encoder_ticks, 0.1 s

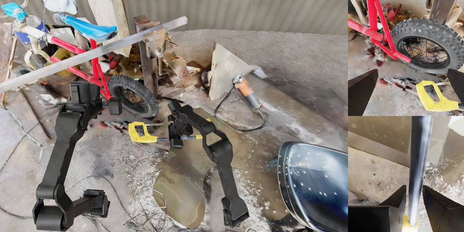R joints 31 132 98 -51 -18 114, 362 4 52, -9 31 -95, -99 -14 5, 16. L joints 0 69 75 -43 0 -1, 356 276 359, 79 0 -61, 1 -100 1, 86. Camera -115 -19 1003, 54 1 -84, 6 -100 2
2399,3553,3164,1469,1842,3344,16,2050,2838,2902,1557,2050,2040,86

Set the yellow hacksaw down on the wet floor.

2397,3546,3158,1479,1837,3337,0,2050,2838,2902,1557,2050,2040,86
